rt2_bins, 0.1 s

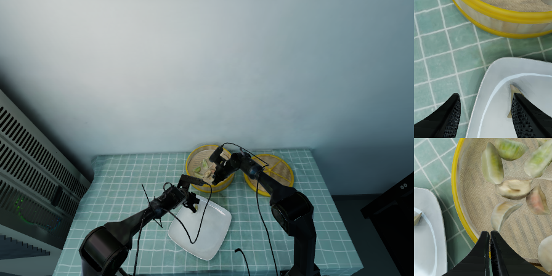R 403 -32 124, 20 42 -88, 81 -58 -9, 0. L 319 106 106, 43 -6 -90, -30 -95 -8, 44. Camera -80 -1 950, 66 0 -75, -3 -100 -3

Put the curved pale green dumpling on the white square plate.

0 129 129 128 128 128 129 253 128 128 128 128 128 128 139
